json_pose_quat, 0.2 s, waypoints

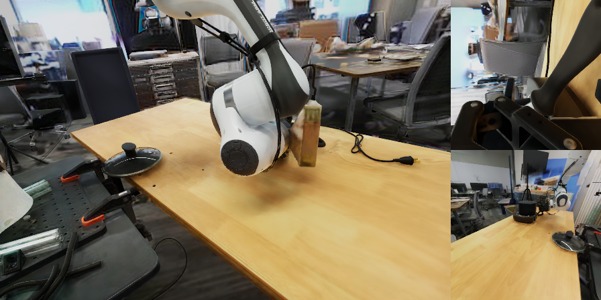R 688 -159 67, 90 37 -20, -19 -8 -98, 88. Camera 148 -569 337, 53 72 -45, 78 -62 -9
{"arm": {"position": [0.688, -0.159, 0.067], "rotation": [0.523, -0.647, 0.429, -0.352], "gripper": 0.088}}

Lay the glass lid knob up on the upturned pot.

{"arm": {"position": [0.633, -0.156, 0.093], "rotation": [0.515, -0.726, 0.368, -0.270], "gripper": 0.086}}
